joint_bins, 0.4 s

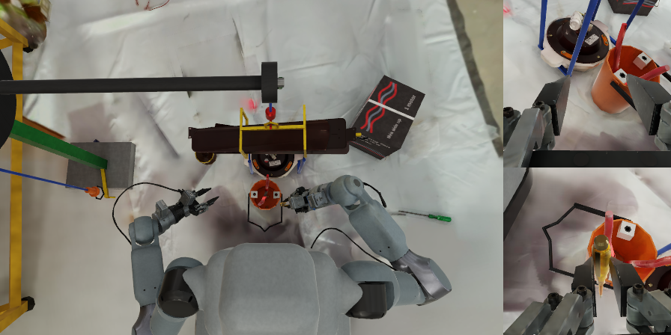R joints -67 47 5 119 -15 -10 -72, 240 -47 272, -7 64 -77, 94 30 16, 15. L joints 101 -66 -56 -108 -14 18 66, 279 231 267, 49 -71 -51, -67 -68 30, 49. Camera 127 -7 1591, 19 7 -98, 1 -100 -6

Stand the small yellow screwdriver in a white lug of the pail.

144 148 114 113 146 105 142 0 128 128 128 128 128 128 128 126
